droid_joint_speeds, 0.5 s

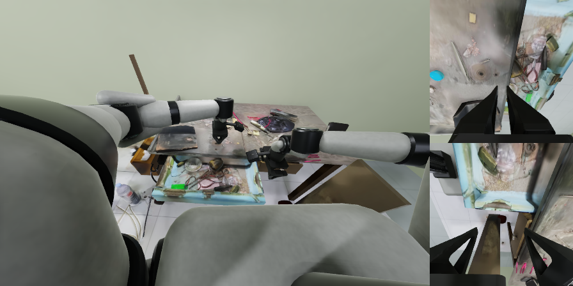R joints -54 74 -75 -141 -8 57 -57, 351 -186 59, 2 -1 -100, 100 0 2, 89. L joints -64 23 -69 -99 -9 66 -74, 499 22 83, 0 0 -100, -100 -2 0, 16. Torso joints 480. Base. Camera 66 60 510, 70 -3 -71, -2 -100 2

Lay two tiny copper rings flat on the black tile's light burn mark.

[0.00, 0.00, 0.00, 0.00, 0.00, 0.00, 0.00, 0.01, -0.01, -0.38, 0.07, 0.50, -0.12, -0.15, -0.07, 0.80, 0.000, 0.000, 0.000, 0.000]
